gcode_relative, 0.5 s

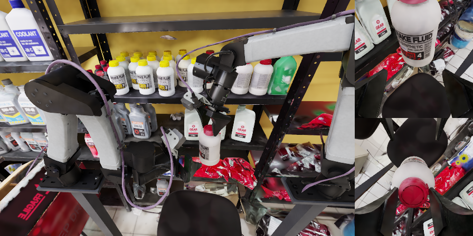R 132 -61 14, -35 37 -86, 79 62 -5, 47. L 79 4 -66, 64 -77 -10, -77 -64 -1, 85. Camera -293 4 375, 80 8 -59, 7 -100 -4

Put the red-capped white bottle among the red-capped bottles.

T1 G91 G1 X0.2 Y0.7 Z-0.9 A-0.3 B0.3 C-0.1 S3.3
T2 G91 G1 X0.3 Y-0.6 Z0.3 A0.0 B0.0 C0.0 S84.5
